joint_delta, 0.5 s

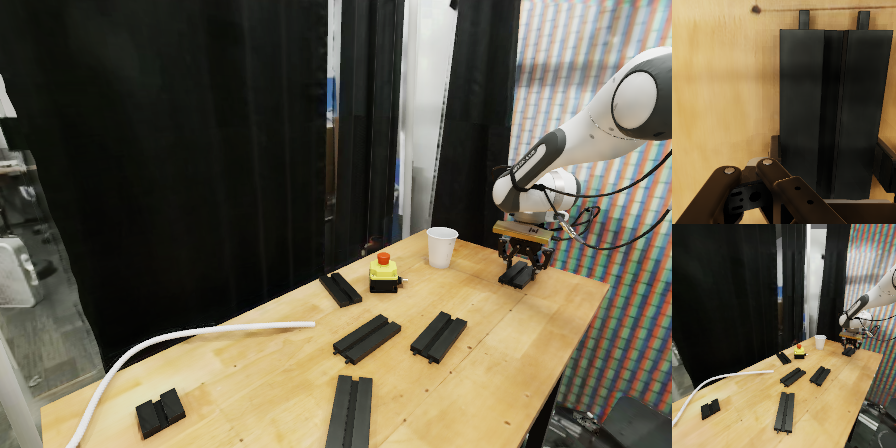R joints -30 37 -8 -99 4 134 43, 524 -410 9, -3 -1 -100, 99 15 -3, 64. Camera 115 505 497, 78 -51 -35, -56 -83 -2

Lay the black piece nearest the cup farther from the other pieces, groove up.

R494507506510522502492460
